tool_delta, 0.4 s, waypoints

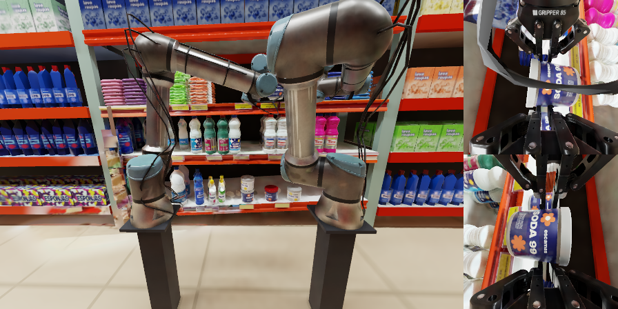R 322 -129 1059, -25 22 94, -4 -98 21, 16. L 207 -132 1036, 28 18 94, 5 98 -20, 15. Camera 277, -1 25 97, 100 2 0

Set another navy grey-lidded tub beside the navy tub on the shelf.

R491508533499501499499 L491493533500501500501
